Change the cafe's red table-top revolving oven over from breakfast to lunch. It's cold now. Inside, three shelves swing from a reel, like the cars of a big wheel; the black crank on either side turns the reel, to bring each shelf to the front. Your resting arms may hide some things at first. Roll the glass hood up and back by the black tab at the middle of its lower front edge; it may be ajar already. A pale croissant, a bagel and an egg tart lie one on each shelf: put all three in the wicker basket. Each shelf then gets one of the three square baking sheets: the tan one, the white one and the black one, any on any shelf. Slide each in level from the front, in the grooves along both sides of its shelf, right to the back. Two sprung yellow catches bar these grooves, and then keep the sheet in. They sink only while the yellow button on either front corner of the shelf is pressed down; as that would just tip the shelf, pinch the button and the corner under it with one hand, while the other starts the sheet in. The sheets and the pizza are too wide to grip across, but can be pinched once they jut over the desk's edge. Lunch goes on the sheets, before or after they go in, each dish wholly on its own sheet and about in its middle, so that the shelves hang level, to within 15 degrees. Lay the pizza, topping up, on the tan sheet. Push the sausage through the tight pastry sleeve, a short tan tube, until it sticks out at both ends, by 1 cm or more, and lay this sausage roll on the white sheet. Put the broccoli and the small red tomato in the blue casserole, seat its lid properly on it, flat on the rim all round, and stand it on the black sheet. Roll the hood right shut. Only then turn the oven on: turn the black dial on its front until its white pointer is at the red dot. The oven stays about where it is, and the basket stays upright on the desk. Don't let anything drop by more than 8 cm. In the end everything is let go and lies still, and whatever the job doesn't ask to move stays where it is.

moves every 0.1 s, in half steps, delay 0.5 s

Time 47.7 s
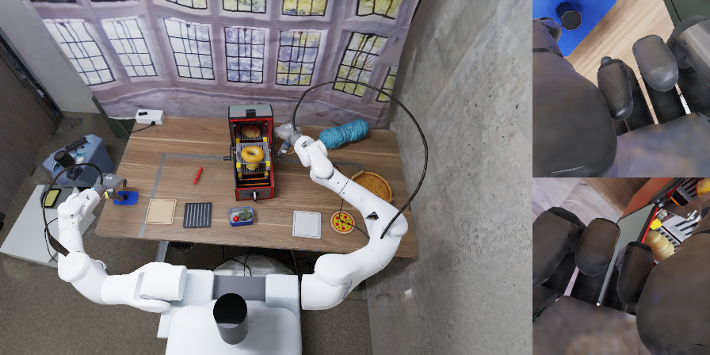C559 R528761450498598520508520402063e607727345 L346821421486599509496490599048e377740310

R423516486506498501500 L500522500
R450512487 L501516498
R458528489502500501500 L501520498
R455542495504502500500 L501526498
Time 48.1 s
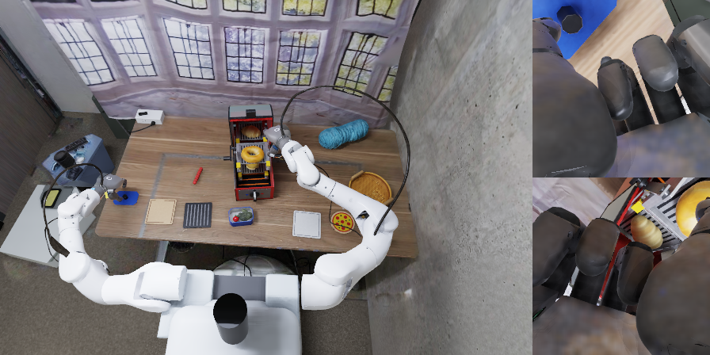C559 R516762448498597524508524403055e602731349 L346822421486599509496490599048e378741311

R453546489 L502526497
R478550490 L501520498
R497546498 L500514500
R501548498 L503514499
